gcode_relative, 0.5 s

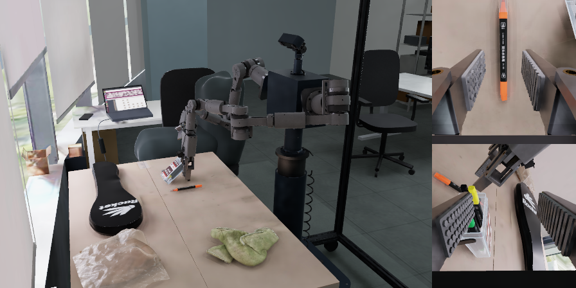R 441 -196 175, 41 85 -34, 64 0 77, 57. L 478 -37 75, 10 0 -99, 0 -100 0, 34. Camera 938 1614 847, -32 -88 -34, -94 34 0

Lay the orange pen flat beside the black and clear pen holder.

M2
